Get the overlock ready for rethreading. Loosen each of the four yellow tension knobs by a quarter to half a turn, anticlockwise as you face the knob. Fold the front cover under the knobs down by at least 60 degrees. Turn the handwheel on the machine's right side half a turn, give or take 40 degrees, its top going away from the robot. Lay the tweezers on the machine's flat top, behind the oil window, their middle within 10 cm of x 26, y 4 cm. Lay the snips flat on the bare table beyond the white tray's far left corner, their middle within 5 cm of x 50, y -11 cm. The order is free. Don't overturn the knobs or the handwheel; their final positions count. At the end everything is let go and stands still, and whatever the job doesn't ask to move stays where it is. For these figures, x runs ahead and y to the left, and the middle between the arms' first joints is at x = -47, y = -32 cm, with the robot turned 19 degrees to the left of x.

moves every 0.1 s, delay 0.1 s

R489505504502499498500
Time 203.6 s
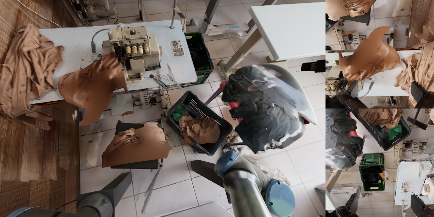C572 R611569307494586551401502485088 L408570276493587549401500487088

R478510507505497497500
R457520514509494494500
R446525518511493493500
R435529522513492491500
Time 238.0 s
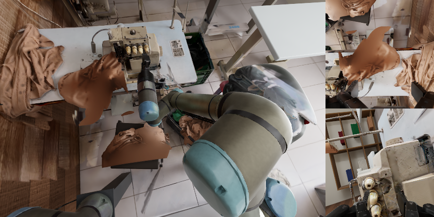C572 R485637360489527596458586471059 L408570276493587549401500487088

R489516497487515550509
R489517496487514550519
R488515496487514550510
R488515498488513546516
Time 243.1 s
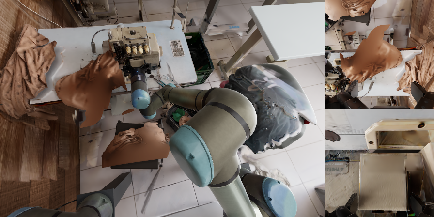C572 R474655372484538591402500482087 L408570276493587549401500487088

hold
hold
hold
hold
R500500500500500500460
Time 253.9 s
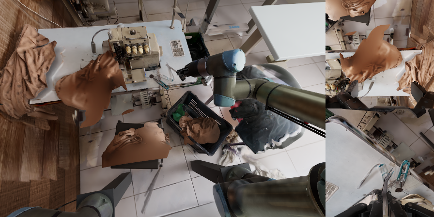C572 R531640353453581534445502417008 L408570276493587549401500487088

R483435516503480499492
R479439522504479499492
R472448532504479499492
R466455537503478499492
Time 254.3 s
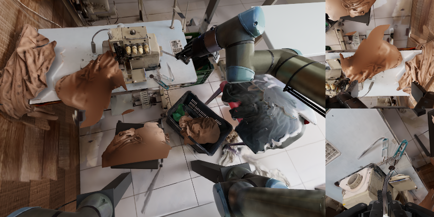C572 R523618362446581524468507406008 L408570276493587549401500487088

R461463544503479499492
R459466546503479499492
R456476545503481499492
R455483542502482499492
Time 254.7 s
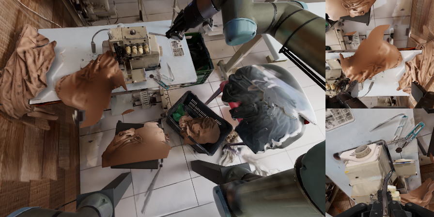C572 R510607376443581514490511401008 L408570276493587549401500487088

R451495537502485499492
R449502535501486499492
R446510531501488500492
R446511531501488500492
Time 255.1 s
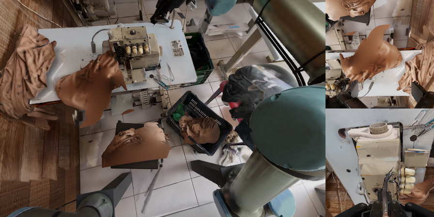C572 R492606390442581506508513401008 L408570276493587549401500487088

R455516524501491500492
R464519519501493499492
R478524511500497500492
R483525508
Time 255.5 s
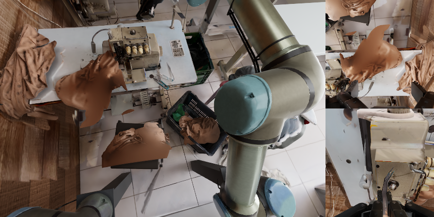C572 R478613398441581501517514402008 L408570276493587549401500487088

R491520503
R493514502
R498506501
R499505500
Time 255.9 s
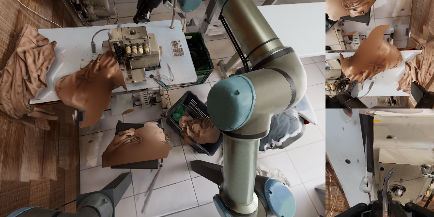C572 R476617398441581501517514402008 L408570276493587549401500487088

hold
hold
hold
hold
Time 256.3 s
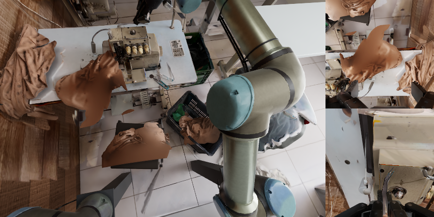C572 R476618398441581501517514402008 L408570276493587549401500487088

R500503500
R500506500500499499492
R499510500
R499513499
R499512500
R500509500
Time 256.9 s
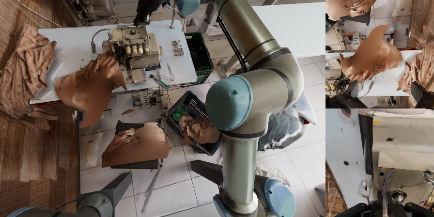C572 R476622398442581501518514403008 L408570276493587549401500487088

R500503500
R500503500
R500502500500500500514
R500501500500499500513
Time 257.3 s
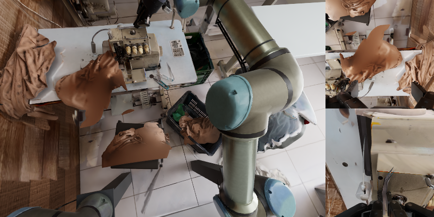C572 R476622398442581501518514403008 L408570276493587549401500487088

R500501500500499500513
hold
hold
hold
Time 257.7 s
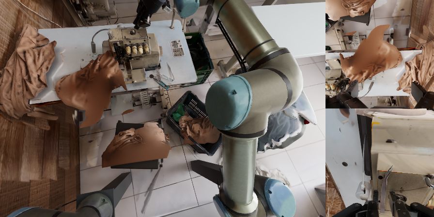C572 R476622398442581500519514403021 L408570276493587549401500487088

R502495500
R503489500
R511479497500502500500
R518471493500504501500
R537472480500510502510
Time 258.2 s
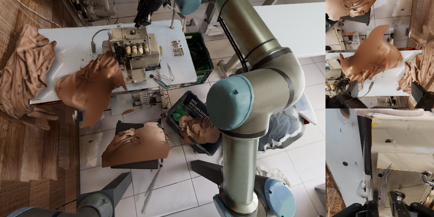C572 R479617397442581501517513402021 L408570276493587549401500487088

R550479470499514503510
R558488461498518503520
R555492462498518503510
R549507460498519503524
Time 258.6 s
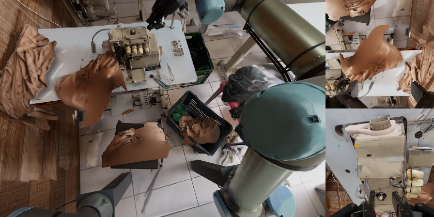C572 R499613383440579512494511401042 L408570276493587549401500487088

R544517459498519503515
R538531457498520504531
R535537457498520504518
R527544458498520504527
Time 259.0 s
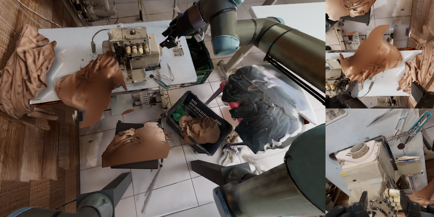C572 R511623370441577523472508404070 L408570276493587549401500487088

R522547460498520503514
R511552463498519503514
R504556465498519503500
R495557468498517503500
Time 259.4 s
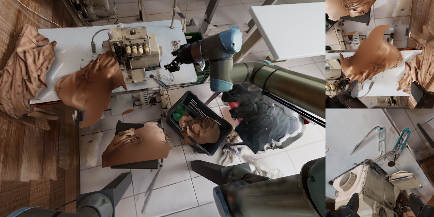C572 R516644354445575537447503415088 L408570276493587549401500487088

R493557470498516503500
R493542479499511502500
R496530485499508501500
R498513494499503500500
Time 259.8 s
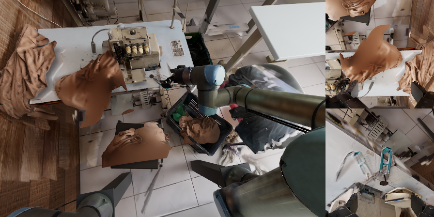C572 R514657347449574543436501423088 L408570276493587549401500487088

R499506497
hold
hold
hold
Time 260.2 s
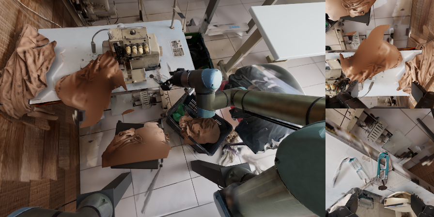C572 R514659347449575543436500423088 L408570276493587549401500487088

R499505502501501500493
R497511503500501500493
R494521505500501500480
R492525506500501501486
R493526506500501501475
